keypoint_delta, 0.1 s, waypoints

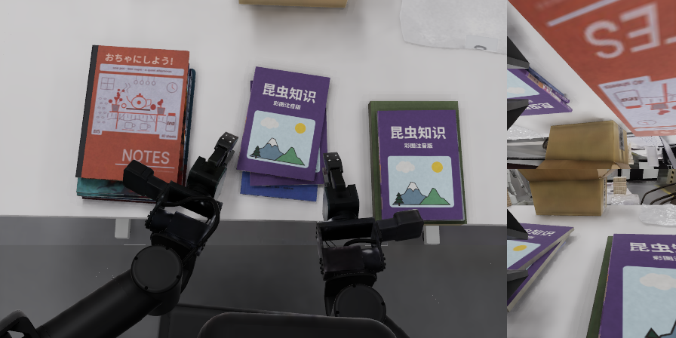R 141 1094 251, -8 49 87, 4 87 -49, 31. L -48 1095 287, 36 49 79, 20 -87 45, 31. Camera 1152, 0 98 22, 100 0 0

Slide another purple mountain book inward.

R496500505501497502502505497 L501501501502495501500503497
